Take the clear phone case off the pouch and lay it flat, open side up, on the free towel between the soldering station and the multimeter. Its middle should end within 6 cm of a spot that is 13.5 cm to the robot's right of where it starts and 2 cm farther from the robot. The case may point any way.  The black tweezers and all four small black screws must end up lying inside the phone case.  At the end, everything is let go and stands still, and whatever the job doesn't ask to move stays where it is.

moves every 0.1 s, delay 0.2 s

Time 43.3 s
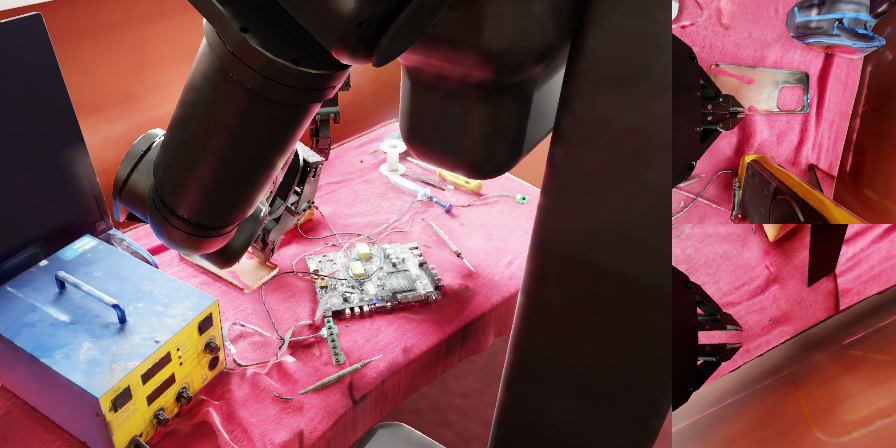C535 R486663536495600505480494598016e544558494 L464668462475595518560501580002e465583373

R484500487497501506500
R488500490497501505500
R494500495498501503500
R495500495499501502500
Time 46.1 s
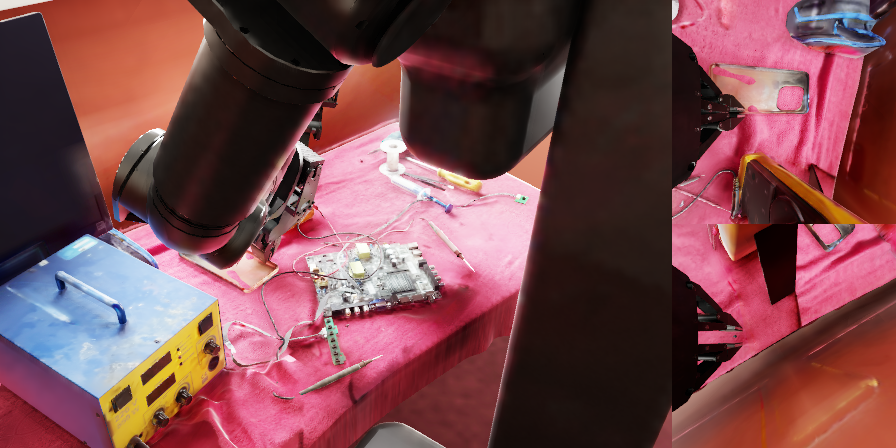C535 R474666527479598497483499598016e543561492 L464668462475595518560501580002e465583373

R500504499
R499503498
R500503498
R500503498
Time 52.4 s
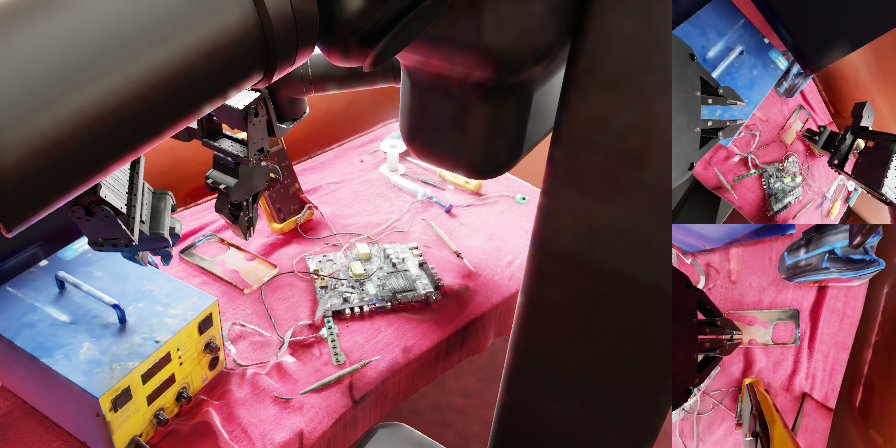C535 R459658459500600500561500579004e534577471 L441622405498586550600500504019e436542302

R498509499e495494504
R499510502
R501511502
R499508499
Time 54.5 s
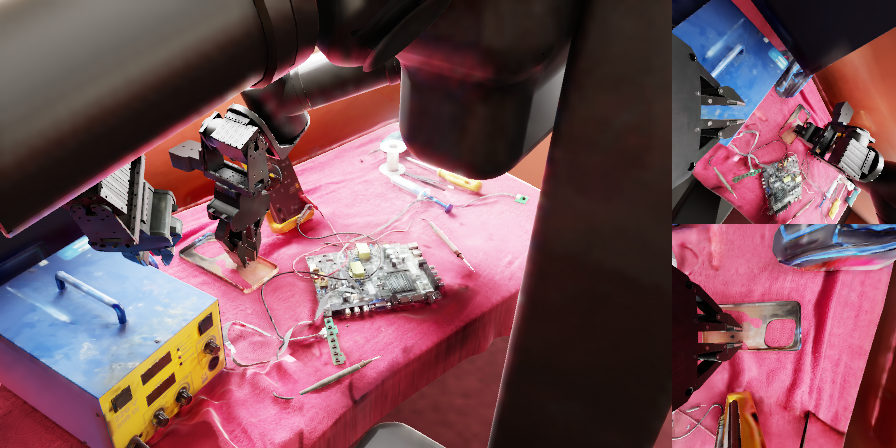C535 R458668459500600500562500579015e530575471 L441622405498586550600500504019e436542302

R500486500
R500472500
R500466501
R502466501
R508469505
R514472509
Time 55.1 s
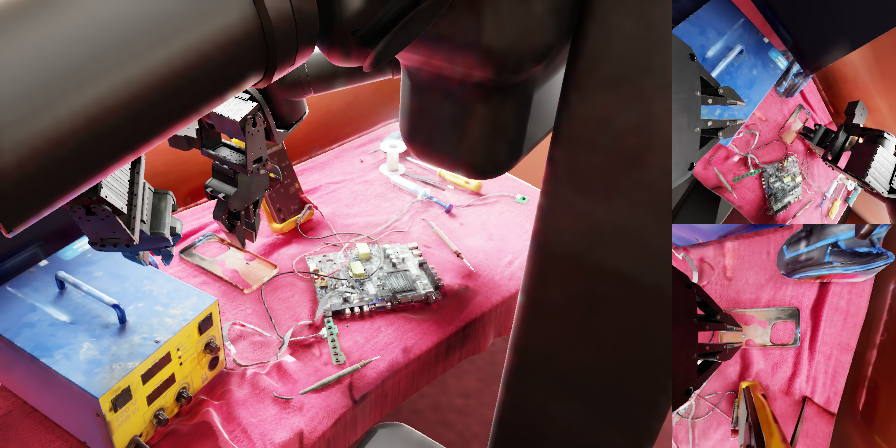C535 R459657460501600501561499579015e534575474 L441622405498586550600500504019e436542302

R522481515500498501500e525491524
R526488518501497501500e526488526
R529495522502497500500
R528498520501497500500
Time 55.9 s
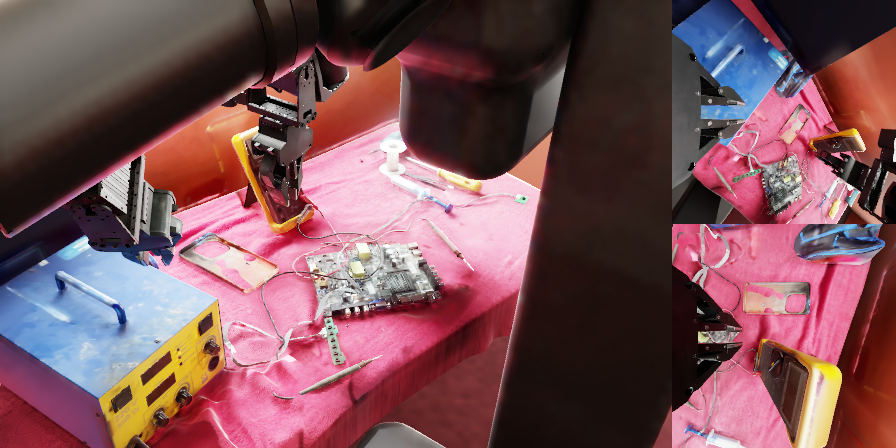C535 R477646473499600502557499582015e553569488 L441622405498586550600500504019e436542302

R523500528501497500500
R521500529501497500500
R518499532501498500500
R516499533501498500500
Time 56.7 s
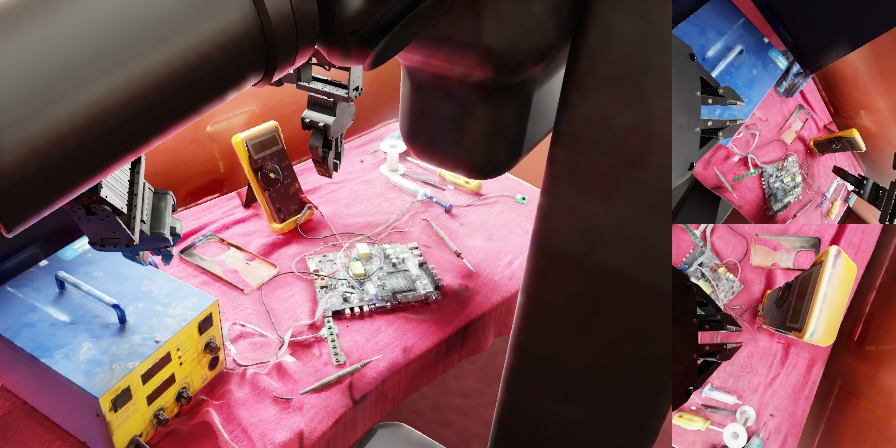C535 R493647495499600503550498587015e564559497 L441622405498586550600500504019e436542302

R511498536
R510498535501498500500
R510499536
R510499535502498500500
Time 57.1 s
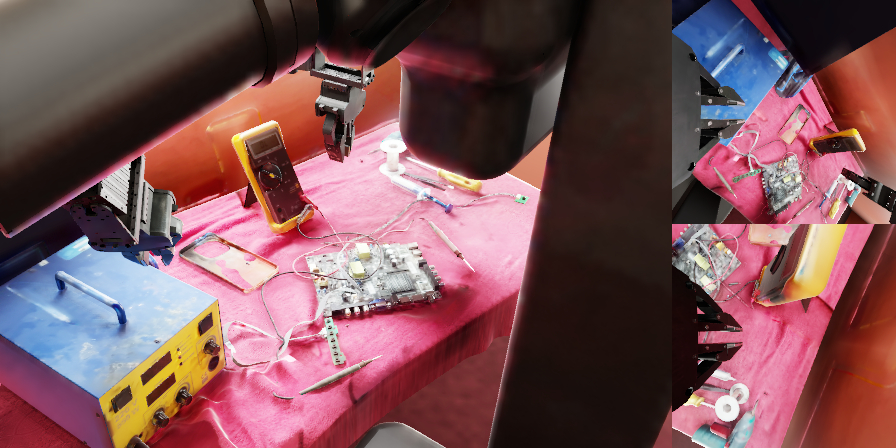C535 R498647509498600504547498588015e566555499 L441622405498586550600500504019e436542302

R511499535
R511498534501498500500
R511499535501498500500
R511499535501498500500
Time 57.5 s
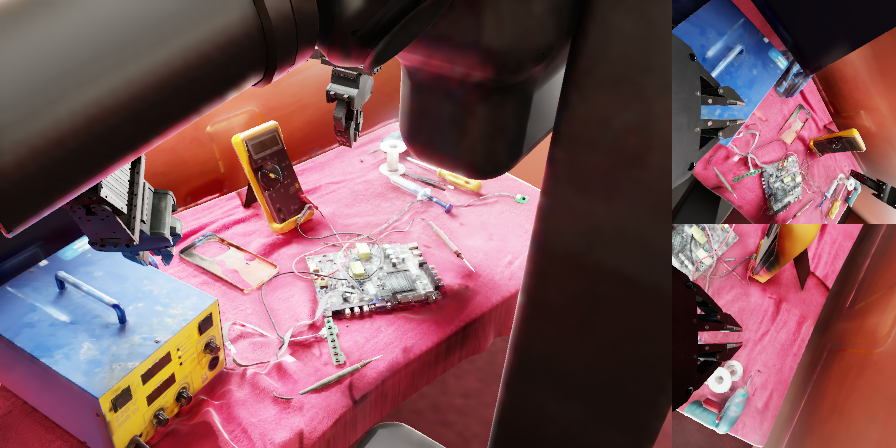C535 R502647525497600505544497590015e565551501 L441622405498586550600500504019e436542302

R511505533502497500500
R510510532502497500500
R508518523
R504520514
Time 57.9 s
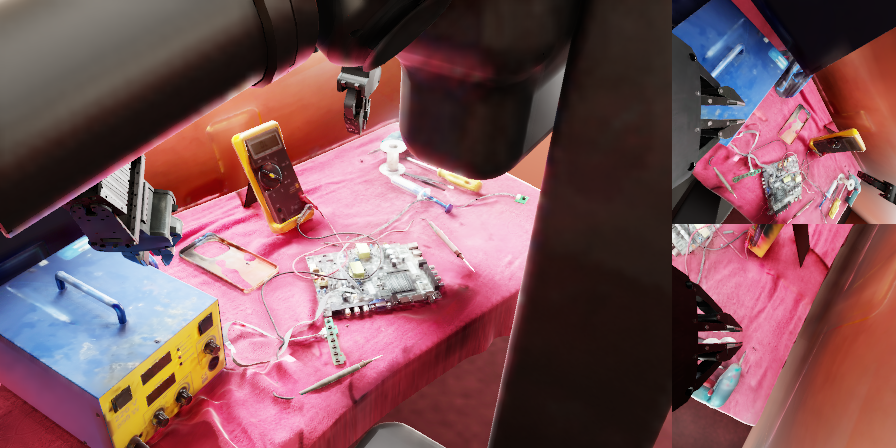C535 R507649538497600506540496592015e563549502 L441622405498586550600500504019e436542302

R502519508
R501511504
R500510501
R498511500
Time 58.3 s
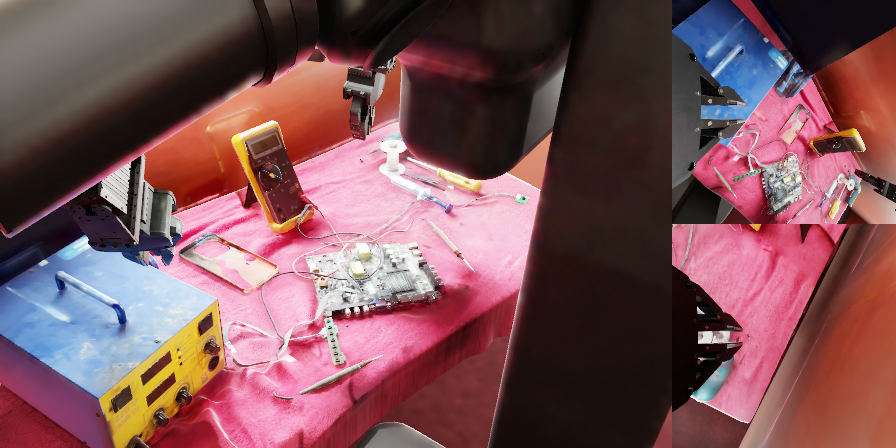C535 R508655543497600506540495592015e559550501 L441622405498586550600500504019e436542302

R500512499
R500510499
R500508499
R499508498
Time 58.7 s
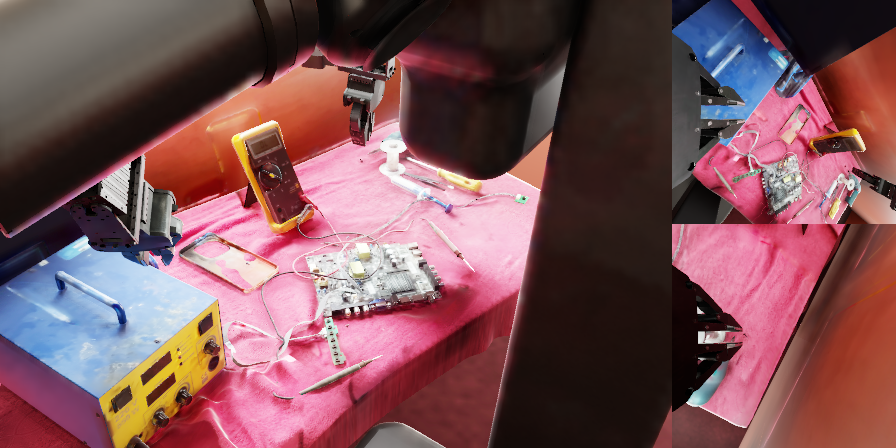C535 R508659544497600507540495592015e557552500 L441622405498586550600500504019e436542302

R499507498
R499507499
R499507499
R499505499
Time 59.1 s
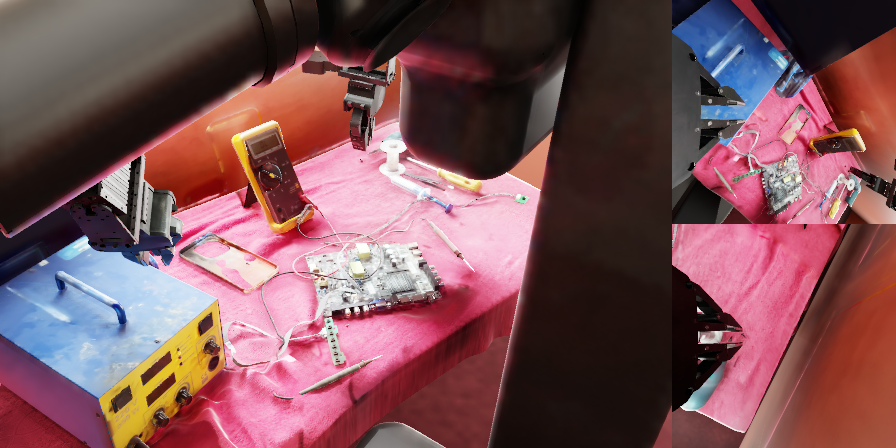C535 R508661543497600507540495592015e556553500 L441622405498586550600500504019e436542302

R499502499
hold
R498501499
R498501499
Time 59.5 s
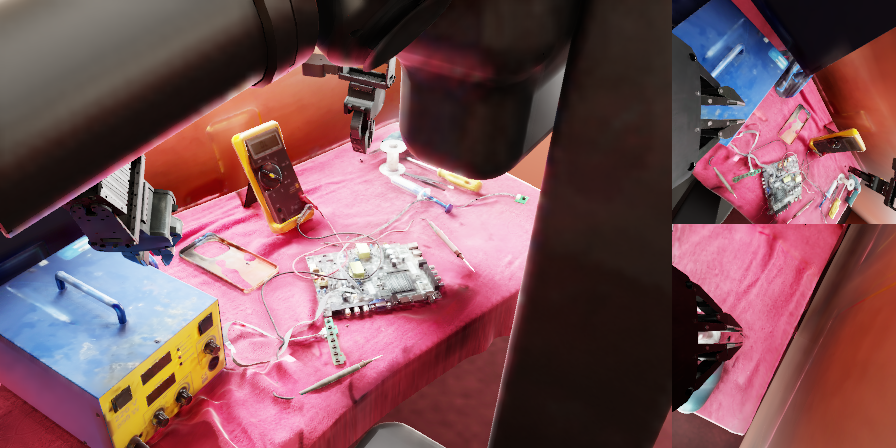C535 R508663543497600506540495592015e555554499 L441622405498586550600500504019e436542302

R498501499
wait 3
R500502499
R500504500
R500506499
R500506499
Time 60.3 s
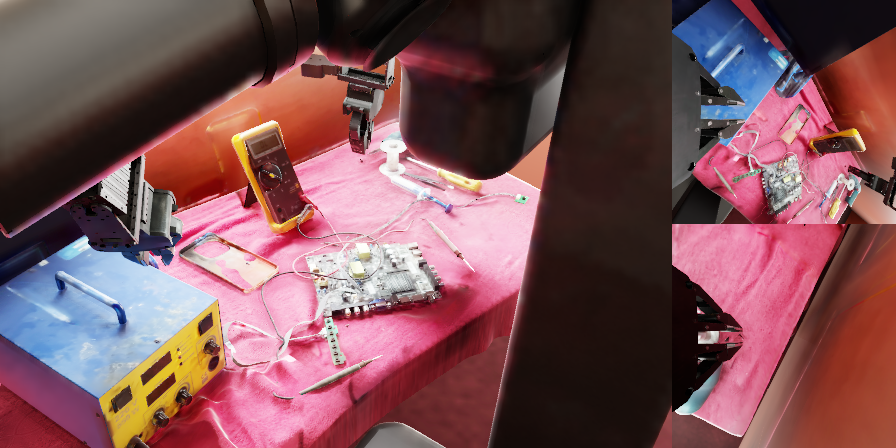C535 R508663543497600506539495592015e554554499 L441622405498586550600500504019e436542302

R500506499
R501506500
R501506499
R501506499
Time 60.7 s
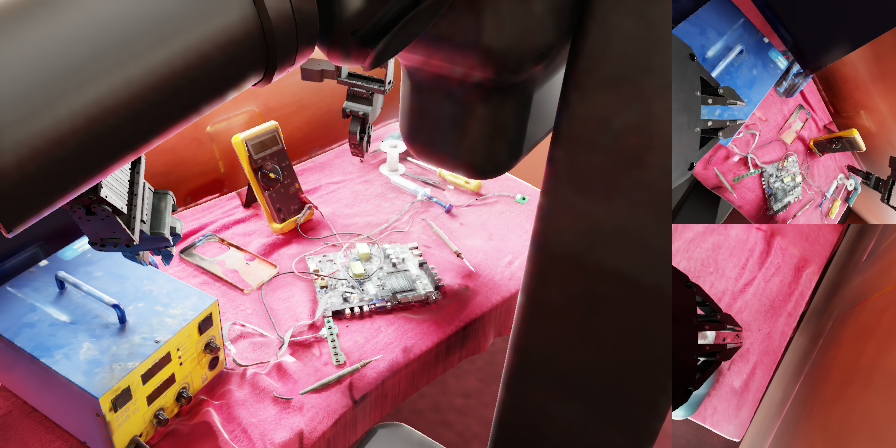C535 R507666543497600506539495592015e553555498 L441622405498586550600500504019e436542302

R500506499
R501506499
R501506499
R501506500
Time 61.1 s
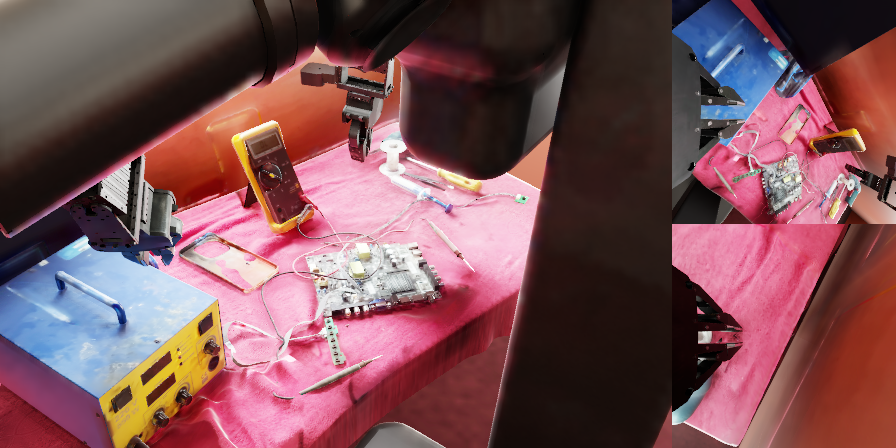C535 R507668543497600506539495592015e551557497 L441622405498586550600500504019e436542302

R500505500
R501503499
R501502499
R501503500
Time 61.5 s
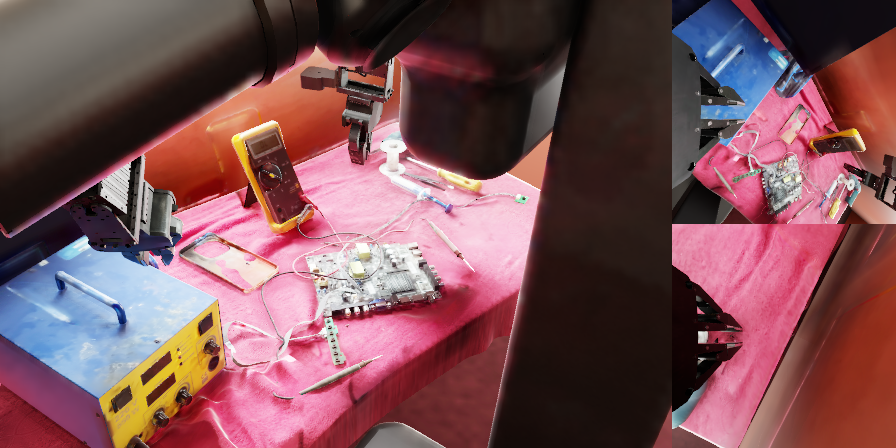C535 R507669543497600506539495592015e550557496 L441622405498586550600500504019e436542302

R501503500
R500500500
hold
R501499500
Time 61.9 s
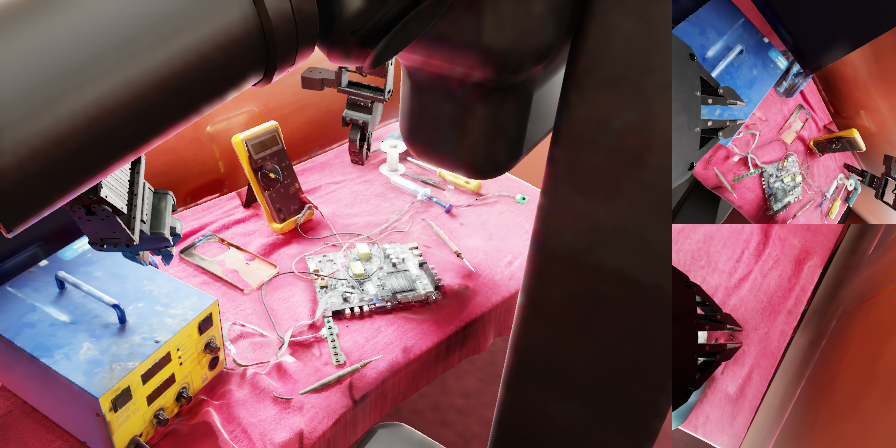C535 R507670543496600506540496592016e549558496 L441622405498586550600500504019e436542302

hold
R501500500500501500484
R502500501500501500484
R502500501500500500491
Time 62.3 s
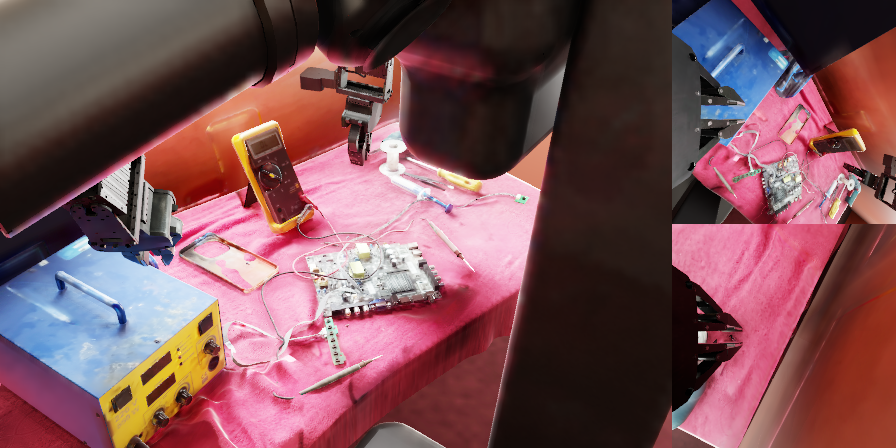C535 R507669543496600506539496592012e550558496 L441622405498586550600500504019e436542302

R502500500500500500491
R501500500500500500491
R500478500
R500456500
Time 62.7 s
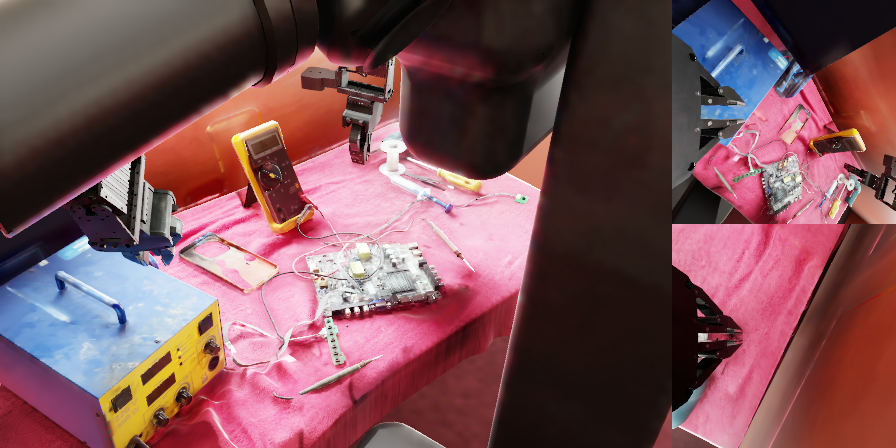C535 R508669543496600506539495592009e551557497 L441622405498586550600500504019e436542302

R497465504
R496487503
R498499499
hold
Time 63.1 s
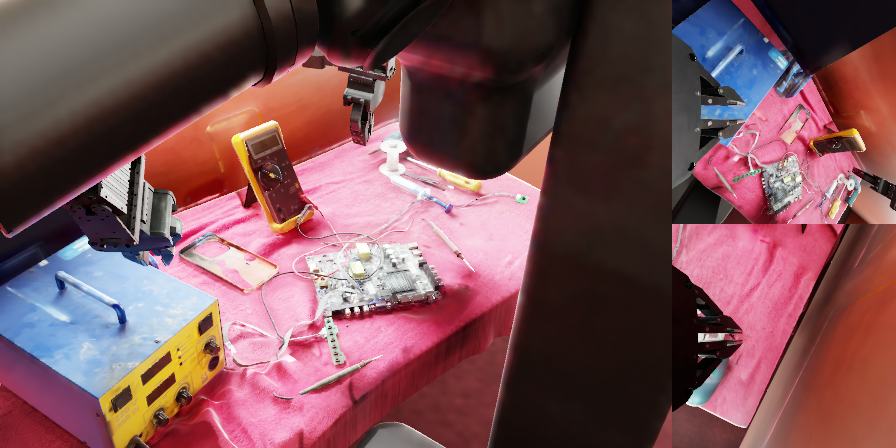C535 R508659544497600506540495592009e557552501 L441622405498586550600500504019e436542302

hold
R498486497
R497472493
R492469488500501500491
R489474480500502500491
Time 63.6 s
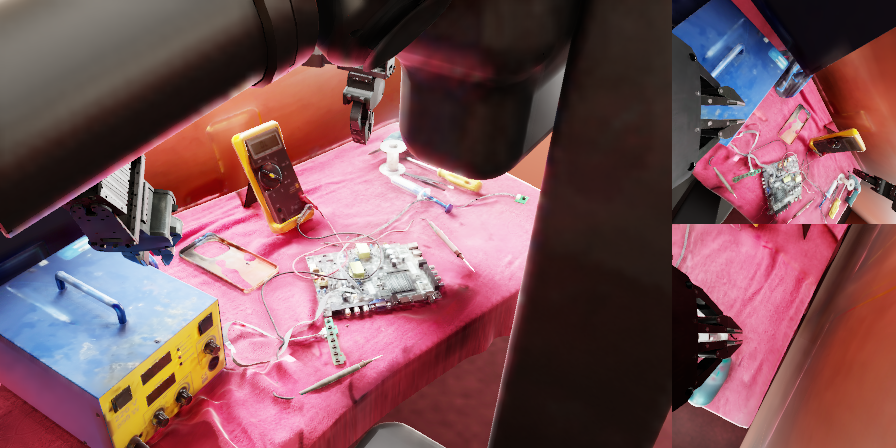C535 R508654541497600506540496592009e559550501 L441622405498586550600500504019e436542302

R486484472499502501491
R487493469499502501491
R488499467499502500491
R488500466498502500491
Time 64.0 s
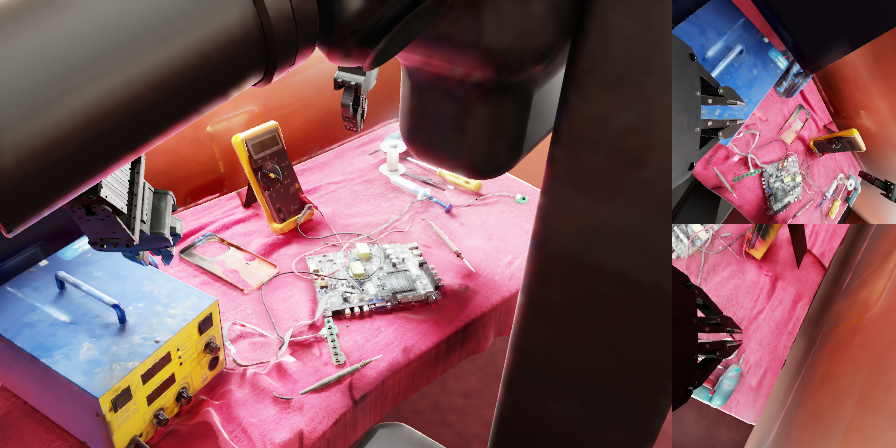C535 R504646533497600506542495590009e562549502 L441622405498586550600500504019e436542302

R487501464498502500491
R486501465499502500491
R486502464499502501491
R486502465498502501491
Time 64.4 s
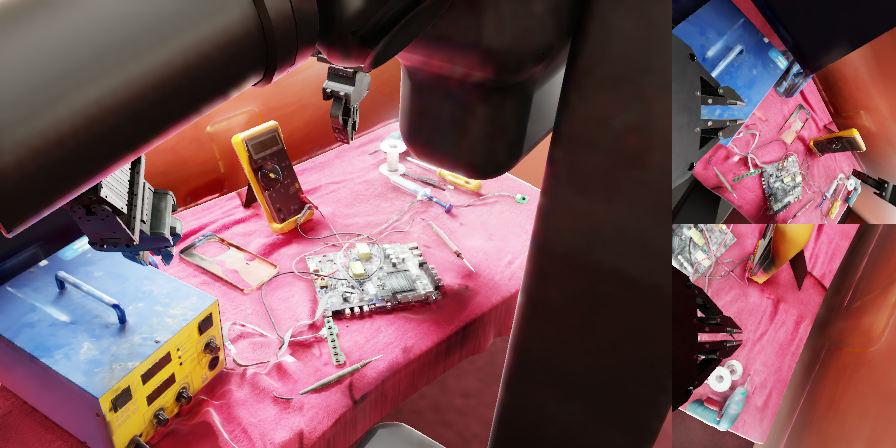C535 R499646520499600505546496589009e563552501 L441622405498586550600500504019e436542302

R487502465498502500491
R486501465499502500491
R486501464499502500491
R487501464499502500491
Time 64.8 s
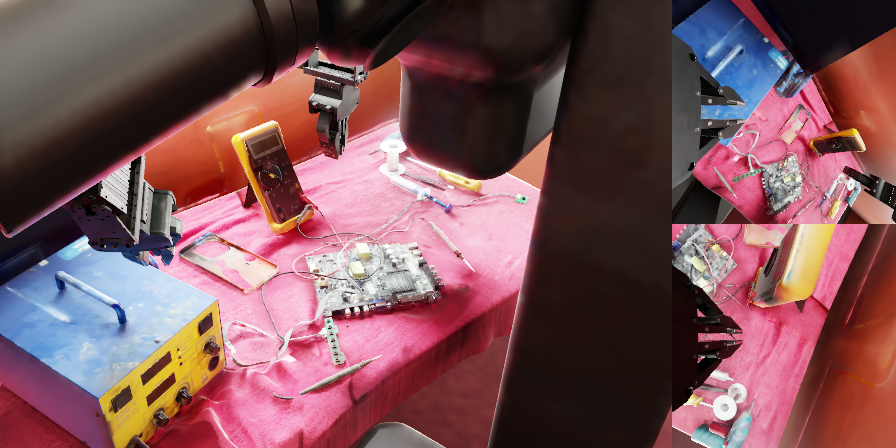C535 R493646504499600504549497587009e563557498 L441622405498586550600500504019e436542302

R487501464499502500491
R487501464498502500491e495517488
R487501464498502500491e494518487
R485501464498503500491
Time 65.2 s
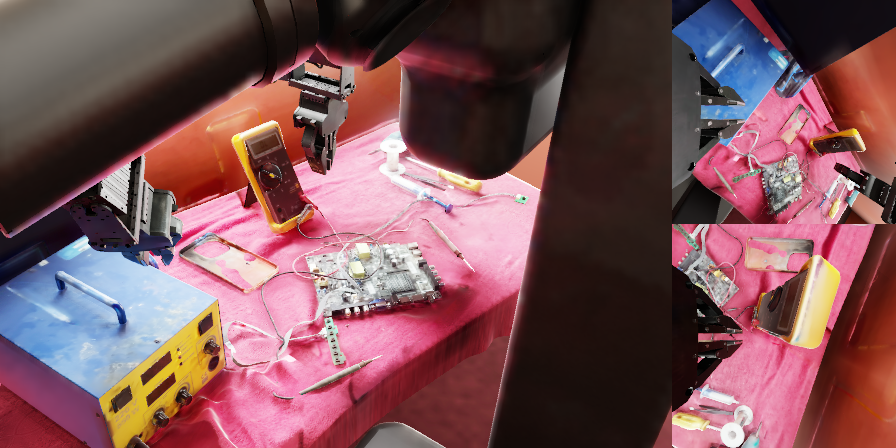C535 R489646492499600504552497586009e561561496 L441622405498586550600500504019e436542302

R484501465
R484501465499502500491
R483501466499503500491
R482501466
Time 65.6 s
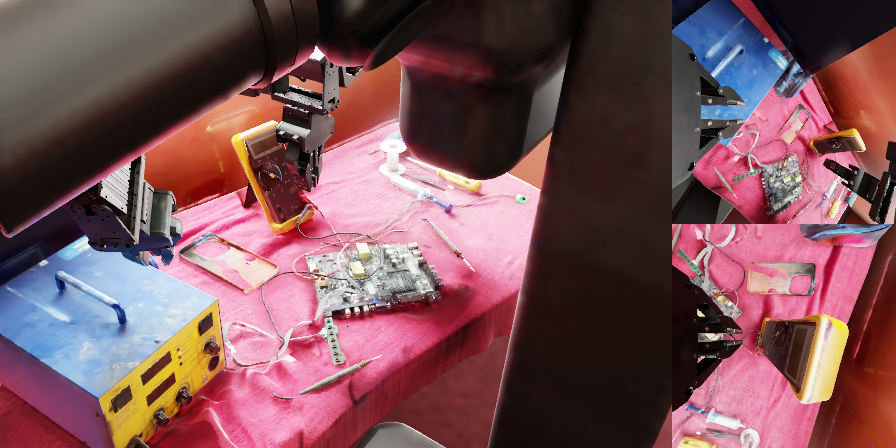C535 R482646477500600503555498583009e557568490 L441622405498586550600500504019e436542302

R479501468498502500491e480504493
R477500470e477501494
R475502476500502500500
R474506476500503500500
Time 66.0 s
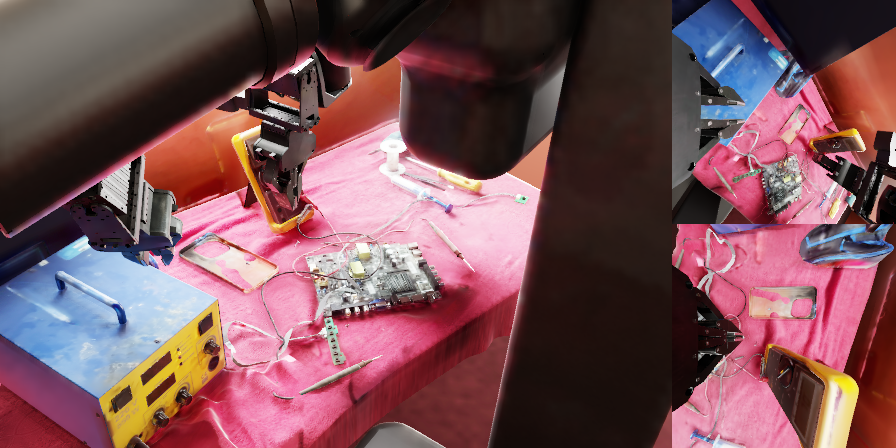C535 R475646466500600501558500582000e552571486 L441622405498586550600500504019e436542302

R500500500500500500500
R500500500500500500500
R497502502
R495501493
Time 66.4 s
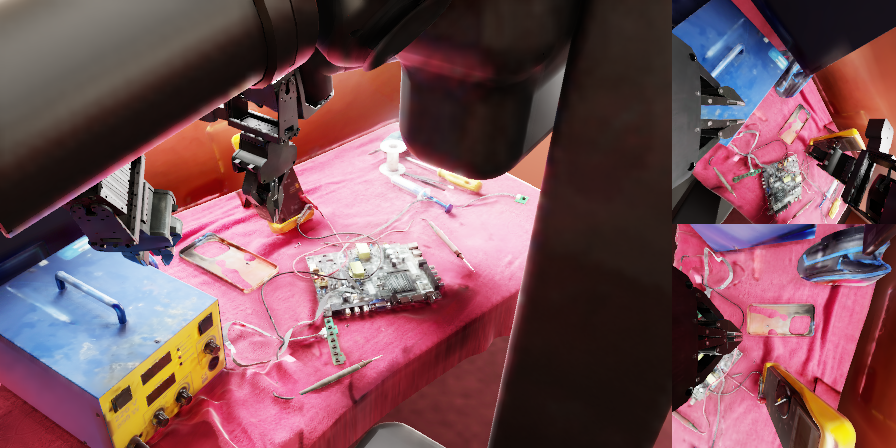C535 R470647462500600501560499580000e545572483 L441622405498586550600500504019e436542302

hold
hold
R502502502501492500514
R504504504501484500514
R504505506501482500511
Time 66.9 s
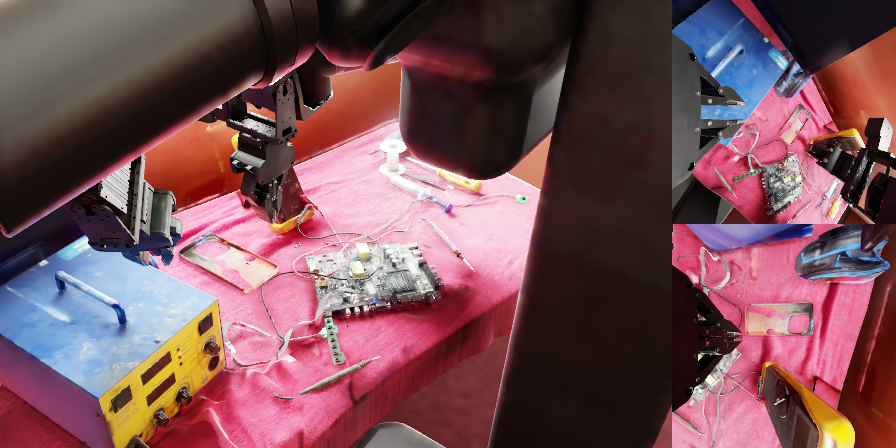C535 R469648459500600500558500582001e545572483 L441622405498586550600500504019e436542302

R504505508502482501500
R504504507502482501500
R505504506501482500500
R505504507501482500500
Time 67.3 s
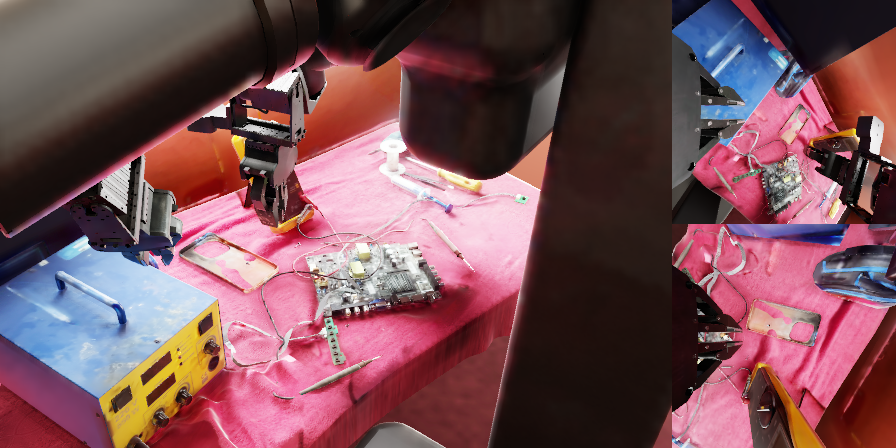C535 R471650461498600501534499594012e542569485 L441622405498586550600500504019e436542302

R504504506502481500500
R503504505502481500500
R503504504501481500500
R503504504501481501500
